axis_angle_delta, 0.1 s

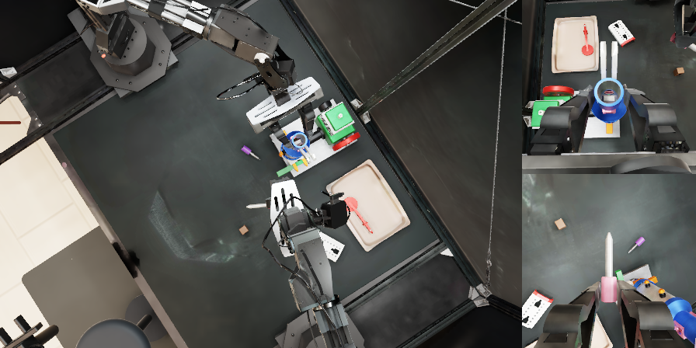R 94 -76 223, -2 29 -96, 39 88 26, 15. L 211 10 250, -4 -65 -76, -100 7 -1, 32. Camera 92 -31 1059, 2 3 -100, 84 -55 0

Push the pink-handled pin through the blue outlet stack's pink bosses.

right position: 3.3 -1.1 0.0; rotation: 0.09 0.29 -0.95 24.1; gripper: 0.0
left position: 0.0 0.0 0.0; gripper: 0.0
